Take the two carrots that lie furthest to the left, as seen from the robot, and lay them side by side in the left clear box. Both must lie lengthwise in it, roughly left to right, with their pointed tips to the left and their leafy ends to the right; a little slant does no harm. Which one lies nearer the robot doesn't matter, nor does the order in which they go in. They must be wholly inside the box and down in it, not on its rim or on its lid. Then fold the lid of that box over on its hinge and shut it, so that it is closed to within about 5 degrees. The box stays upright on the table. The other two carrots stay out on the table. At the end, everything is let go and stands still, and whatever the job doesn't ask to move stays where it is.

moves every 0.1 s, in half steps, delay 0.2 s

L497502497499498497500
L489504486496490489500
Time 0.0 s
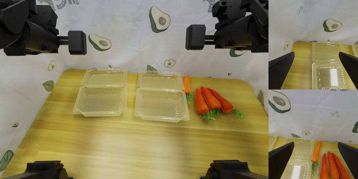C549 R560566348497565576600502502087 L445571351500567574600501498086

L478508471492480479500
L469512456487470470500
L466514444486462463500
L467516431483454453500
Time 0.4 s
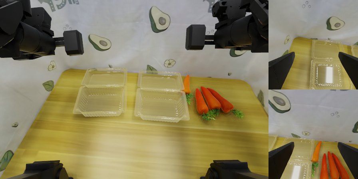C549 R560566348497565576600502502087 L441573346500571570599489511085

L468518423483448449500
L474518419482444446500
L482518416482440446500
L490516417482440446500
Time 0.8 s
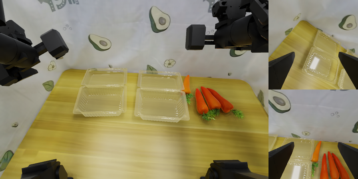C549 R560566348497565576600502502087 L434576329502580560575459551085

L497512422484440447500
L505510428485442450500
L509508439486450457500
L510506452489458465500
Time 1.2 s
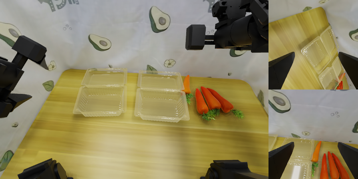C549 R560566348497565576600502502087 L433578315507584553536448577085

L511504465494468473500
L506502481496480483500
L501500492499492493500
hold
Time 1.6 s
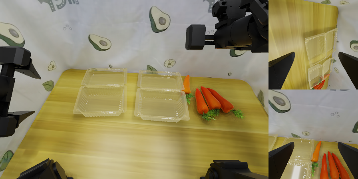C549 R560566348497565576600502502087 L435579308512586551506449586085

hold
hold
hold
R511532496489502500500
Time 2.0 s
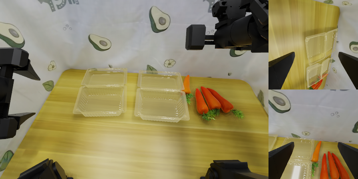C549 R560566348497565576600502502087 L435579307512585550506449586085

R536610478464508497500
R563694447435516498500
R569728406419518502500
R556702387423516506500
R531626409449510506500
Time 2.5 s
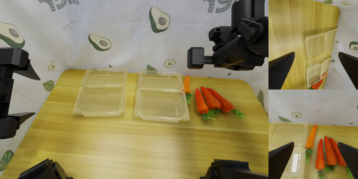C549 R570597338503588547600501491087 L435579307512585551506449586085

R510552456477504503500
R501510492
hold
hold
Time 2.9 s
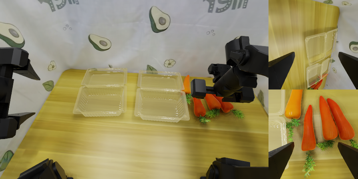C549 R573613326503597526599501487087 L435579307512585551506448586085

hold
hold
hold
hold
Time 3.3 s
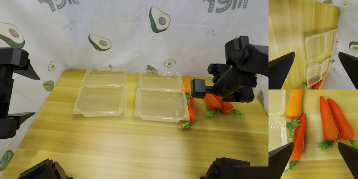C549 R573613326502597526599501487087 L435579307512585551506448586085

R493502495502502505500
R485504489502502512500
R481504488503500514500
R485502489502500510500
R489502491501500507492
R486502492500500509492
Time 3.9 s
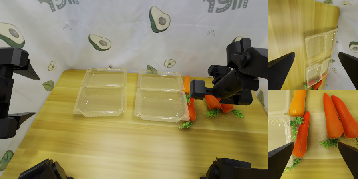C549 R571613324496596528599508486087 L435579307512585551506449586085

R486502492502500510500
R488500493502500510500
R490502493500500509500
R490502493501500507500
